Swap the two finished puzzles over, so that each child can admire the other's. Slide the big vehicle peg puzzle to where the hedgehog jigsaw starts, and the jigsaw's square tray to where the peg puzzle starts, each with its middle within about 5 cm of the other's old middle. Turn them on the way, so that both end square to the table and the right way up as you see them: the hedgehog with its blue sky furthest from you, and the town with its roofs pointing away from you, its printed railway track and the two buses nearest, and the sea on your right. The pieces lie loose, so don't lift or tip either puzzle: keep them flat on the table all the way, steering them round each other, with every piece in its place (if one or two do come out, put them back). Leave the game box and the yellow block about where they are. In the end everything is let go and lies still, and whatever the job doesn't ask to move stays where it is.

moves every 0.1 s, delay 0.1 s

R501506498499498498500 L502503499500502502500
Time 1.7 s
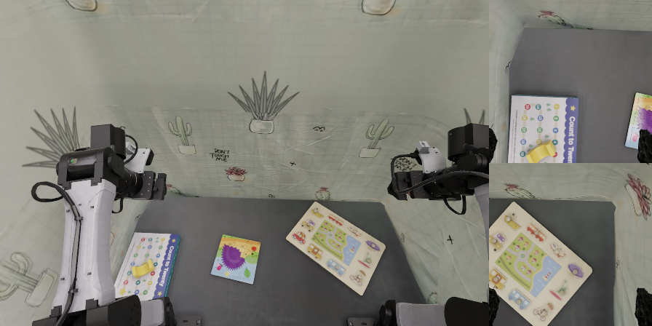C547 R606631349499589546600502499094 L431631349502589546600498498094

R502512495497496496500 L503506499499505504500
R504524491494490492500 L507513498498511508500
R506529488494486489500 L510516497498516511500
R507532485493483486500 L511518496499519514500
R509531484494482485500 L510517496500520515500
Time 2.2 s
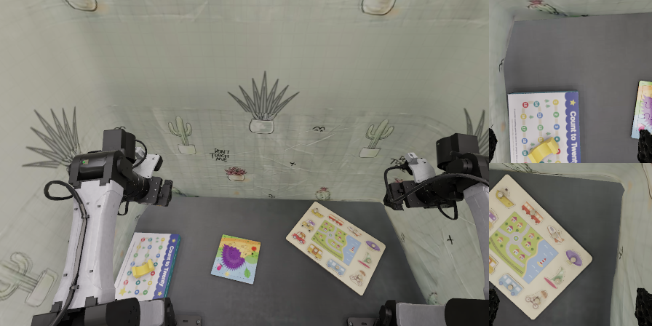C547 R607642345498594535600499507094 L434638348502592540599503488094

R508517490498486488500 L506509498501515512500
R508518490497486488500 L505509499501515513500
R508522490495485488500 L506513499500517514500
R506518490496487490500 L506512498500514511500
R507521489494487490500 L506512498499515511500
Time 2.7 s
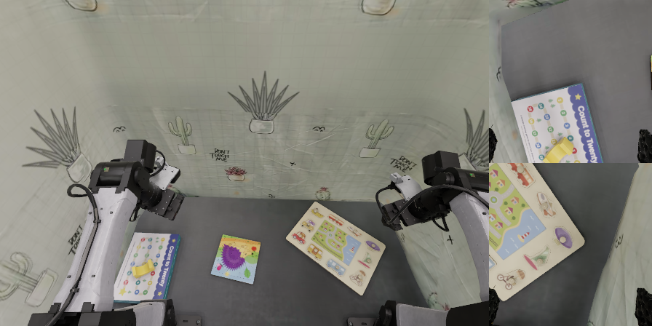C547 R608655340503597524596491525094 L439645346498593536593515466094

R508523488494486489500 L507513498500516512500
R507519489495488491500 L506511498500514511500
R508522488493487491500 L507513497499515511500
R509524489493486491500 L506514498499516512500
R507521489493488492500 L506512497499514510500
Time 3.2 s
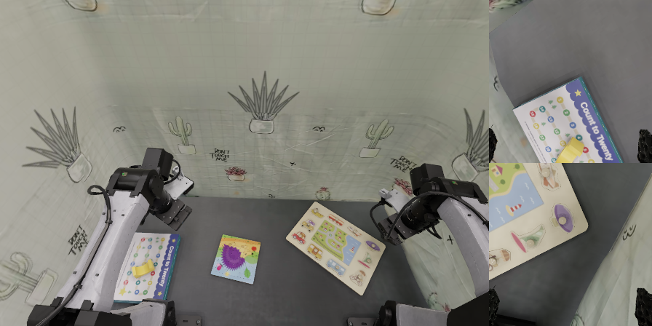C547 R610666335508599513591487540094 L443652345494594532583523449094

R507524488491487492500 L507514497498515510500
R508527489490485492500 L507515497498515511500
R508526489490487493500 L506514497498513510500
R508529487488486493500 L507517497496515510500
R509532488487485493500 L507518498496516511500
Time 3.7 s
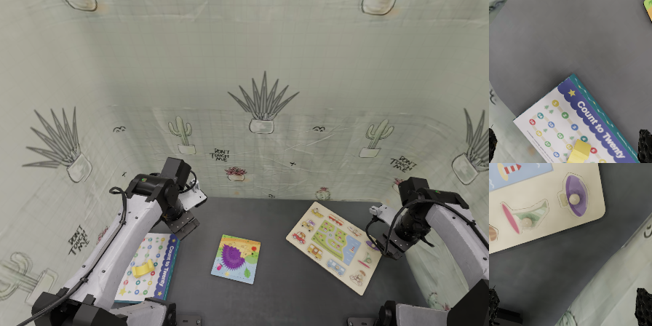C547 R611677330512599503584488553094 L447659343490595529570527434094

R508527488488487494500 L507517498496514510500
R509530487486486495500 L508521497494515510500
R509531487486484495500 L508523497493516511500
R507526488488486496500 L506520497494513509500
R506520489489488496500 L507522497493515510500
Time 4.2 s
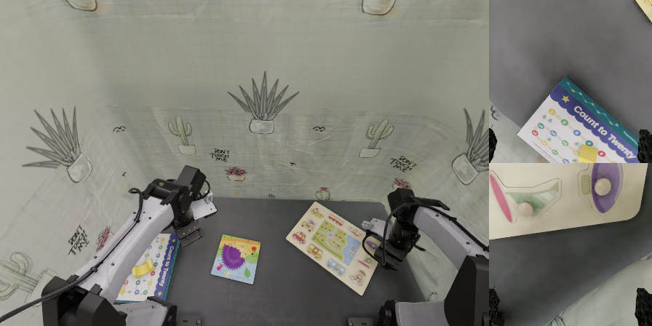C547 R614691325517598489573495568094 L451667341485596525551529419094

R506514493492489497500 L508523497492517511500
R505510493493492497500 L512528495490521512500
R504506492494494498500 L512530494489522512500
R503501494496496498500 L510529494489522512500
R502500493496497498500 L510528495489523511500
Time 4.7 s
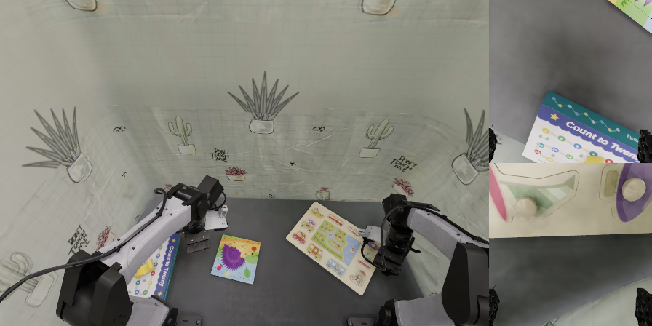C547 R615696324520597485567498574094 L456676340480596519531524408094

R502500492496498498500 L510528494488523511500
R502500492495498499500 L510528493488523511500
R501499493496498499500 L509527493487524511500
R500499493496499499500 L508527492487524510500
R500499494497499500500 L506526493488521509500
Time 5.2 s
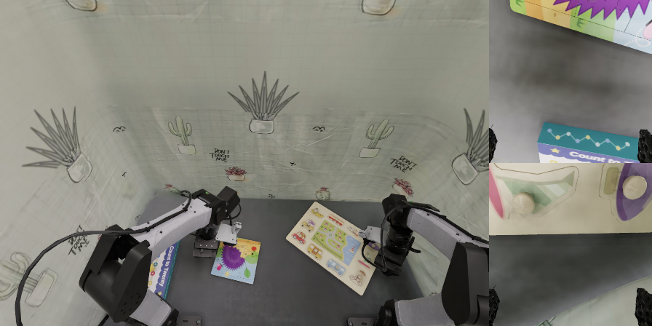C547 R615696324522596485566497575094 L463688339474596512499512401094

R499499494497500500500 L504525493489519508500
R499499494 L501525494491513507500
R499500495 L498525495493509506500
R499500496 L496519495494505506500
R499500498 L496516496495504505500
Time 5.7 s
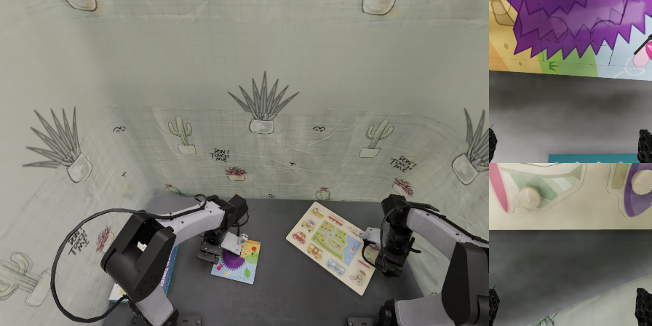C547 R615696323522596483565498576094 L466697338471595508482503402094

L496513496496503505500
L495510495496503505500
L494507493496502505500
L493504492496502505500
L493502492496502505500
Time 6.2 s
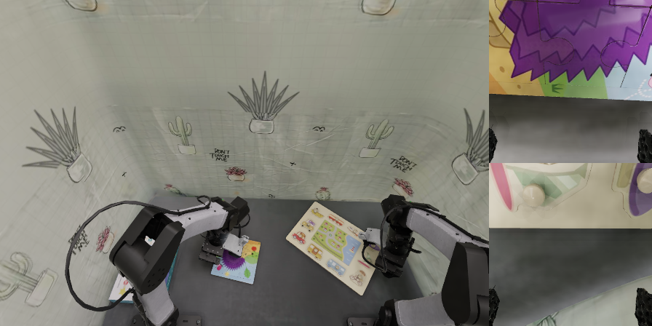C547 R615696323522596482565499576094 L467702339470595507481501402094

L493502491496502505500
L493502491496502505500
L493505491496502504500
L493508492496502504500
L494506494497501503500
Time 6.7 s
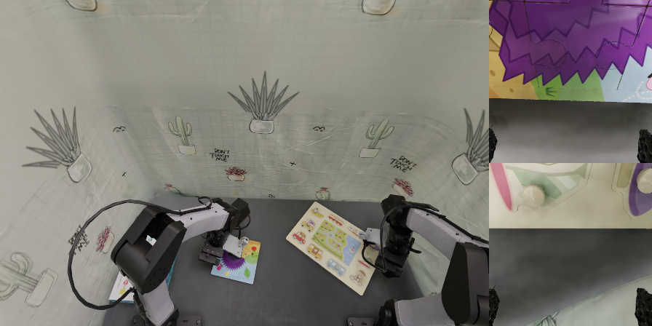C547 R615696323522596482565499576094 L466703338468595506480500402094

L497506497
L499506499
L499506500
L500507500
L501508501
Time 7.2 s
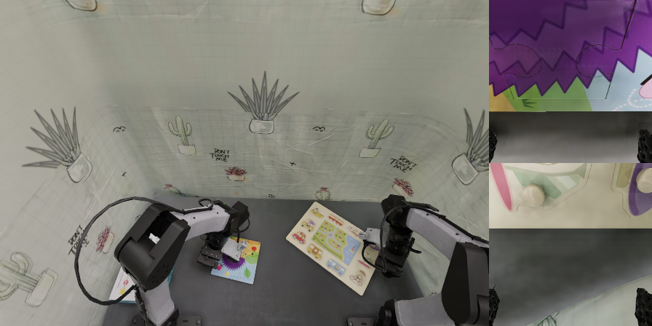C547 R615696323522596482565499576094 L465705337466594504479497402094

L501508500
L501508500
L501508500
L501508499
L501508499
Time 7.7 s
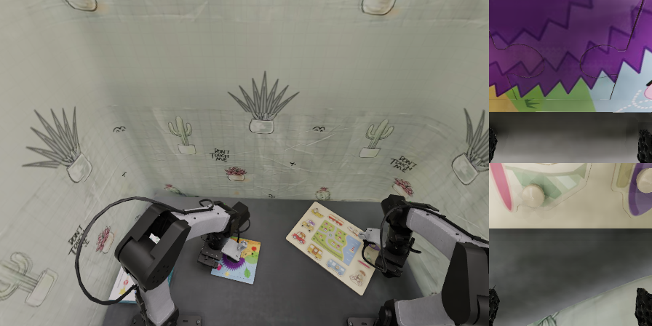C547 R615696323522596482565499576094 L465705337465594506479498402094

L501508499
L501508499
L501507498
L501507498
L501507498
L501507498
L501507498
L500507498
L501507498
R500501501 L509504498498497497500
R500502501 L517501498498495496500
R500503501 L523500495497494496500
R500504502 L528500492495495495500
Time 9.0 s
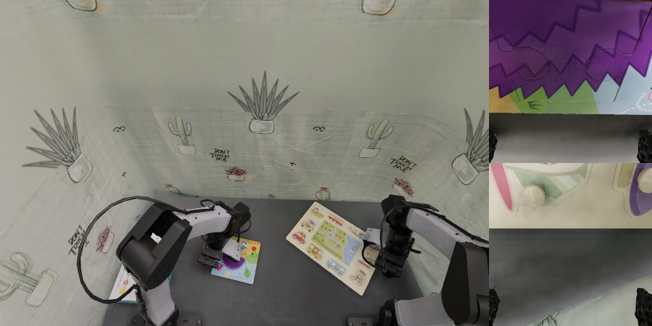C547 R615696323522596482565499576094 L466705338464593506480499402094

R501504503 L532500488495496495500
R501504504 L533500485494495495500
R501504505 L538499482494495496500
R501505507 L543499481494495496500
R502505508502500500500 L546499482493497496500
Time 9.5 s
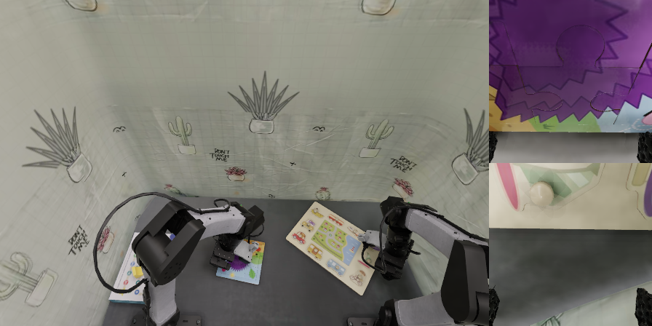C547 R615697321522595479565501576094 L476705336463593506480499402094

R502505509 L547499484493499496500
R502505509 L541499490495506497500
R502504509503500500500 L537498495496513498500
R502504509503500500500 L540498494496519499500
R502505509503500500500 L546498494496524499500
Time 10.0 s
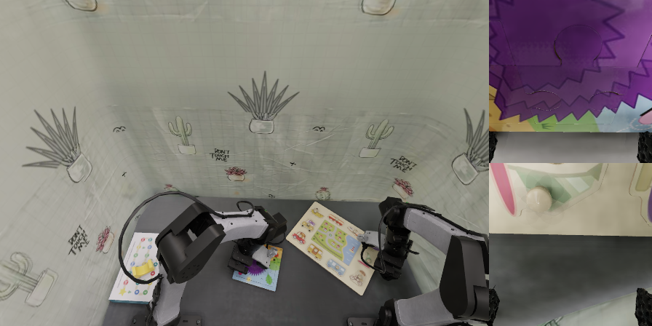C547 R615698321522595478565503576094 L491705334464593509471499404094

R502505509503500500500 L548498490496525499500
R502505508503500500500 L547498487496524499500
R502505508503500500500 L543498485496523499500
R502505508503500500500 L542498483495522499500
R502505508503500500500 L540498481495522499500
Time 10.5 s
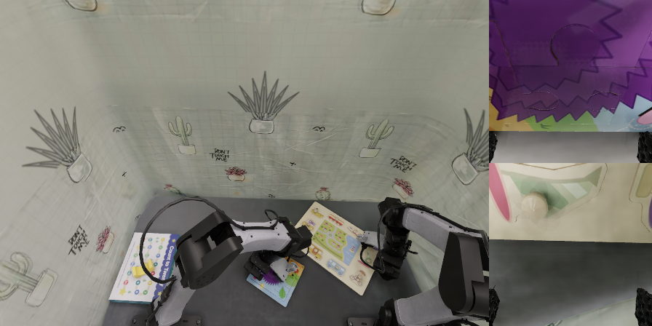C547 R615700322522595478565503576094 L507705330467592520444498417094

R502505508503500500500 L540499479495522499500
R502505508503500500500 L538499476495522499500
R502505508503500500500 L538499474495522499500
R502505508503500500500 L539499472496522499500
R502505508503500500500 L541500471496522498500
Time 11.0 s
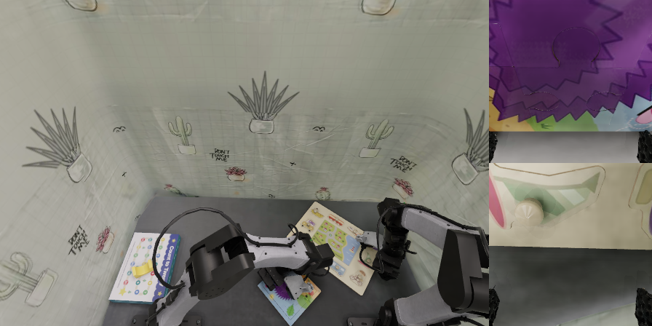C547 R615701322522595477565503576094 L521705323474592528423497436094

R502507508503500500500 L540500470496521497500
R501510507503500500500 L538500469496520496500
R501510507503500500500 L523488477496513497500
R502509507504500500500 L510478486496507498500
R502507509504500500500 L502470494497502498500
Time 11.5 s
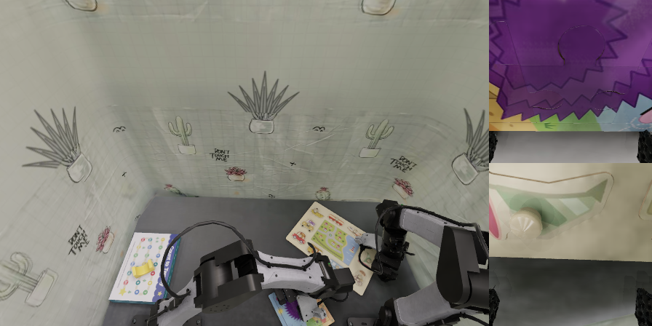C547 R615703322521595476565504576094 L532705313482593533410498456094

R502506509504500500500 L498469497497500499500
R501506509504500500500 L496465500
R501505508504500500500 L496462503498499498500
R501505507503500500500 L496461504498499497500
R501504508503500500500 L497462504498499497500
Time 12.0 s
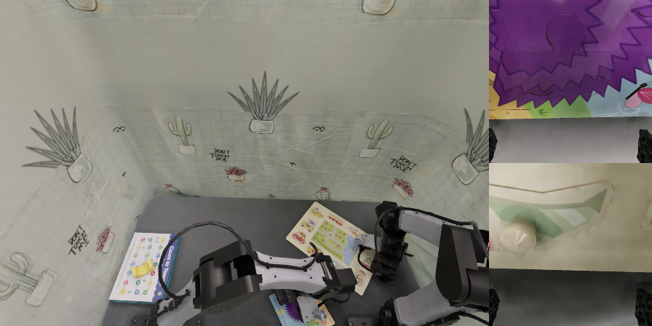C547 R615705322522595477565503576094 L531703312481593532409495458094

R501504508503500500500 L496464505498499497500
R501505508503500500500 L496466505498499498500
R501505508503500500500 L495467504498499498500
R501506508503500500500 L496466504499498497500
R501506507503500500500 L496468503499498497500
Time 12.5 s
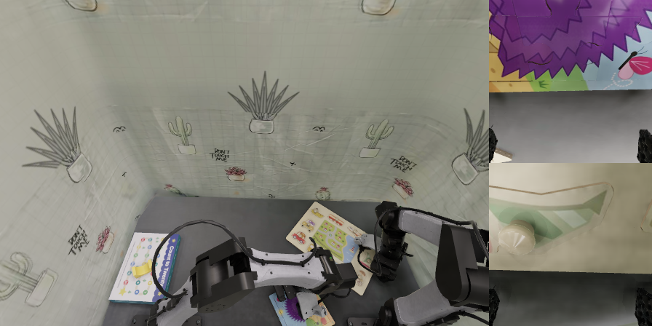C547 R615705322522595477565503576094 L531698313480593531409494459094

R501506508503500500500 L498470503499498497500
R501506508503500500500 L498473502499499496500
R501506508503500500500 L498474502499499496500
R501506507503500500500 L498475502499499497500
R501506507503500501500 L498476502499498497500
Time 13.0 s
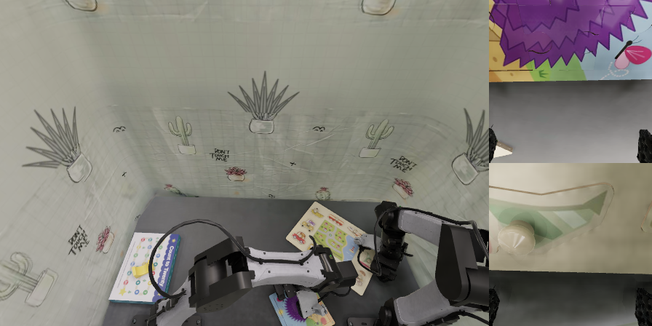C547 R615705322522595477565503576094 L530696313480593531409495458094

R501506507503500501500 L499480501499499497500
R501506507503500501500 L499486500
R500506507503500501500 L499494499
R500506507503500501500
R500506507503500501500 L501502500
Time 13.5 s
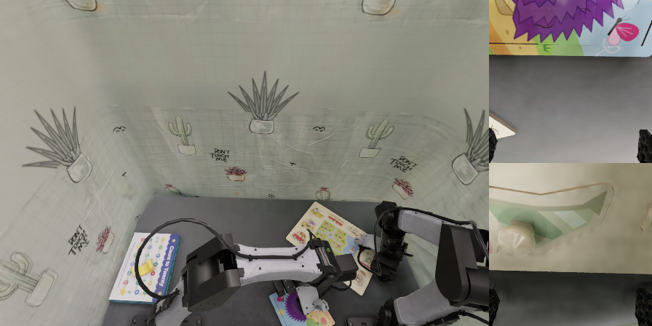C547 R615705322522595477565503576094 L530690314483594530410497458094

R500506507503500501500 L501503500
R500506507503500501500 L501503500
R500506507503500501500 L501503501
R500506507503500501500 L501503501
R500506507 L501503500
R500505507503500501500 L501503500
R500506507 L501503500
R500506507503500501500 L501502500
R493503517505502502500 L497501503500496499500
R486500526508503503500 L493500505501493498500
R482499525505503503500 L483497510501486495500
R477498522503501505500 L475495513502480493500
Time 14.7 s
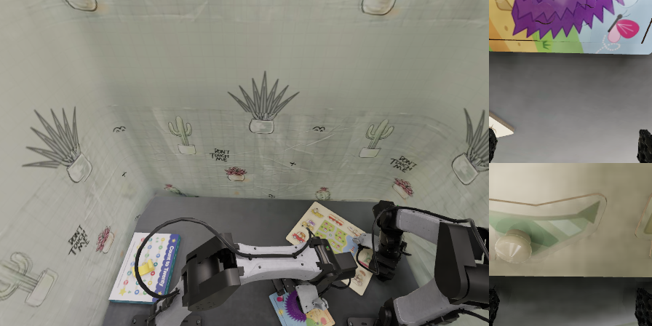C547 R614705324523595477566502575094 L529690315482594530411497455094

R475498524502498506500 L470491515503475490500
R473498526501495505500 L473486516504473487500
R468498532501491505500 L475486515505473486500
R463498536501489505500 L475489514504473486500
R471498526501492506500 L484494509503480489500
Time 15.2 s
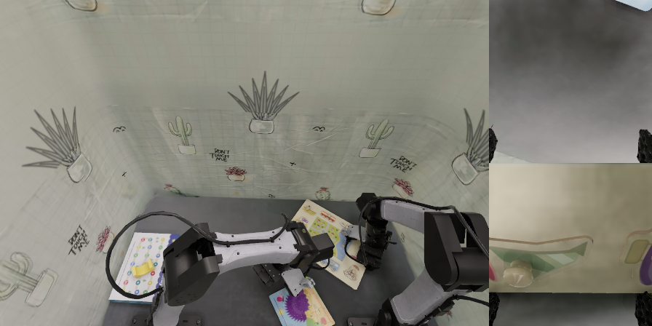C547 R606706333525595479560501580094 L516687322481595527427505432094

R470498525500491506500 L484494510503480489500
R467498525500490505500 L483494511503478489500
R471498522500491505500 L486495508503482491500
R467498523500490505500 L484493510504481490500
R466497523499489505500 L481493511504479489500
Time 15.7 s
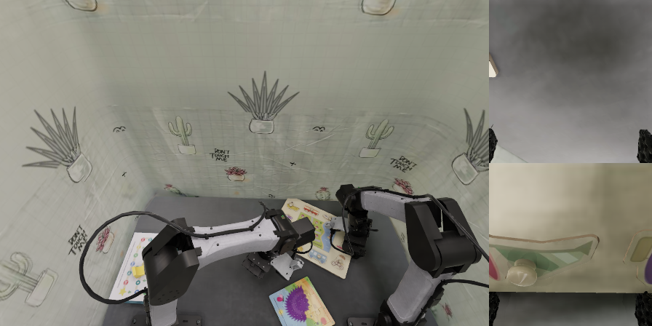C547 R597706342527595483550501587094 L508684327483595525445512417094

R460497528498485504500 L475493513503476489500
R455497528498482504500 L473490517504473488500
R456497524497482504500 L474490516504474488500
R458496521497483503500 L475492514503474488500
R459496519497483502500 L475492514503474489500
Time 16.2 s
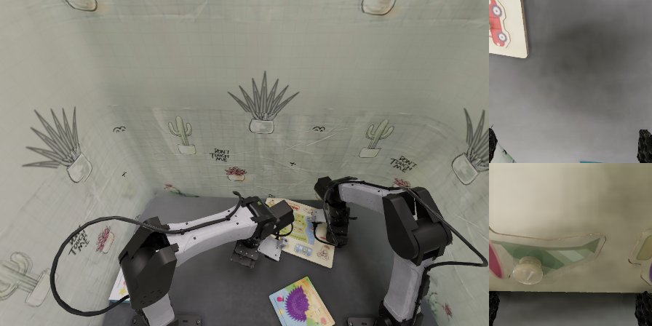C547 R582706354529595489533501594094 L497680333485596522472518406094

R459495518497484501500 L475493515503474489500
R458496517497484500500 L474493515503474489500
R457496515497484501500 L473493515503474489500
R470496508497488501500 L483495509503481491500
R469497503496489504500 L486495508502482492500
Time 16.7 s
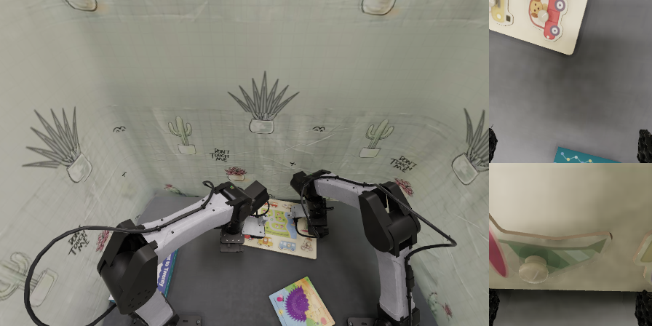C547 R566705362531595496514500599094 L485677341488597520506521402094

R466498501494490508500 L485496508502482492500
R463499502494490510500 L485496508502483492500
R455500500495490511500 L478493512503479492500
R451499498495490511500 L477491513503477491500
R462499498495492508500 L484493509502482493500
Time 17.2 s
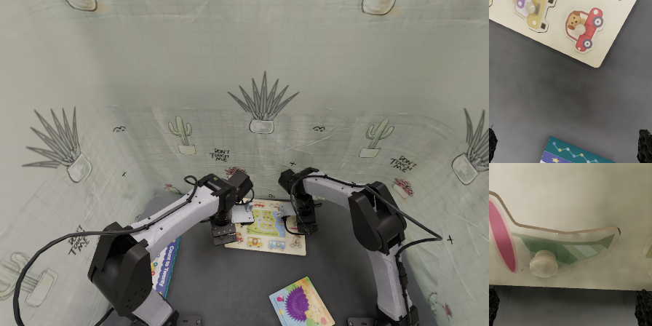C547 R556705365526597498505501600094 L478675345490598518525520405094

R461498495495497508500 L483491510502481493500
R460498492495502508500 L481489512502479492500
R468498493496503506500 L486489510503483493500
R462498491496503507500 L482487512503480493500
R459498490495502507500 L481487512502479492500
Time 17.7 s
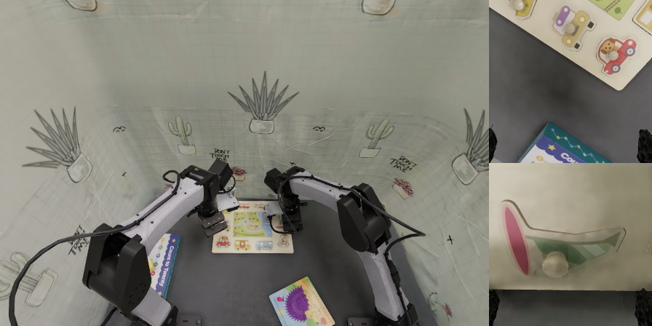C547 R541705365518598498500502600094 L467674350491598516551518416094

R467498493496502507500 L488488510502483493500
R462498492496502508500 L482488512502480493500
R460497492496502508500 L481490512501478493500
R452496495497501508500 L477490515500475492500
R449497494497501509500 L473491518500472493500
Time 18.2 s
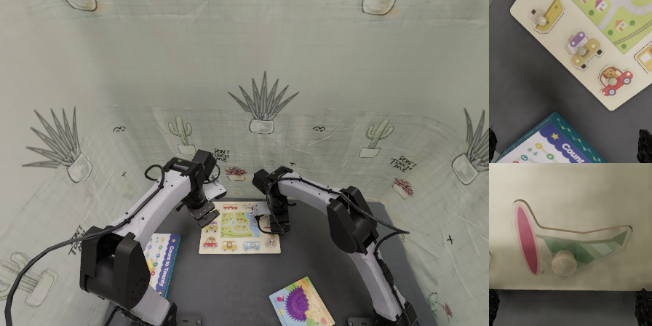C547 R530705364513599497501503600094 L460670354494599516568516428094

R465486494498500507500 L480495514499477494500
R483478494498500505500 L488498509498483495500
R498478495498501503500 L495499505498489496500
R504476498 L500500503499493497500
R506472500 L502501502500495497500
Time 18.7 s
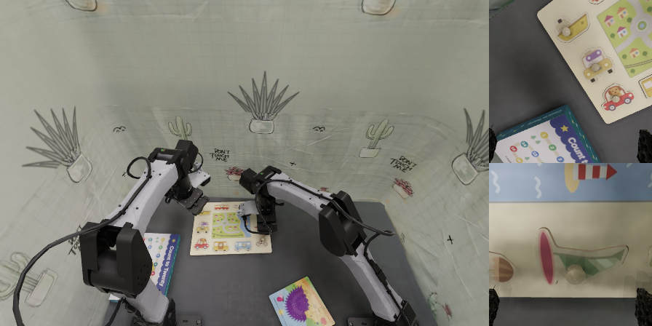C547 R517702363507600497498503600094 L450666360496599515585511448094

R507469501500500503500 L503502502500496498500
R506466503501500504500 L502502502500497498500
R505463504502500505500 L502502502500497498500
R504461505502499505500 L502502502
R503459505503499506500 L501501502
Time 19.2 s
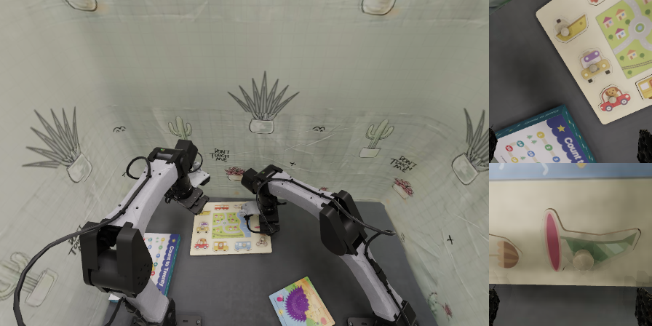C547 R520702362510599494499506600094 L451666360497599514586510450094

R503459505503499506500 L500501502
R503461504503499505500 L500500502
R502464504502499505500 L500500502
R501467504502499505500 L500500502
R501470503502499505500 L500500502
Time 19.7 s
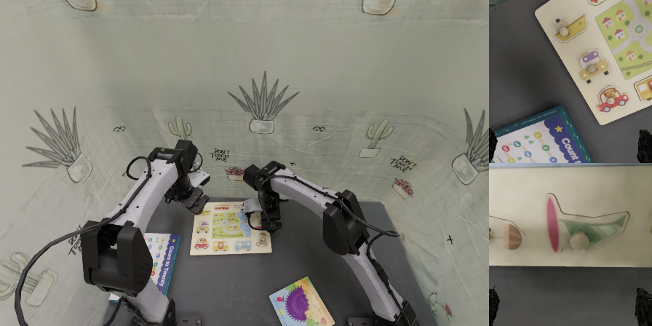C547 R520698363509599495499505600094 L451667360498599513587509452094

R501472502502499505500 L500500502
R501473502502499505500 L500499502
R500475503502499505500
R499481503502499504500
R498492501
